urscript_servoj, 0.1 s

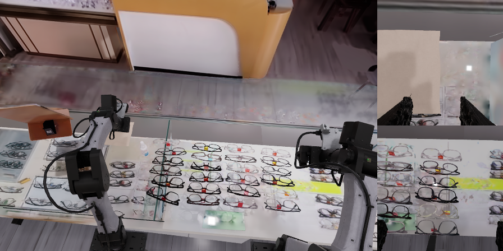R joints -14 76 98 -84 -7 -13, 274 -356 317, 48 1 -88, 0 -100 0, 94. L joints 10 111 89 -40 5 8, 469 377 117, 46 -2 -89, 0 -100 2, 43. Camera -87 44 999, 55 3 -83, 7 -100 1
servoj([-0.2495, 1.3295, 1.7149, -1.4625, -0.1221, -0.2256]) # right
rq_move(0) # right
servoj([0.1803, 1.9392, 1.5462, -0.7069, 0.0951, 0.1386]) # left
rq_move(139) # left

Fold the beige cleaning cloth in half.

servoj([0.1699, 2.0265, 1.5344, -0.5763, 0.0807, 0.1261]) # left
rq_move(141) # left
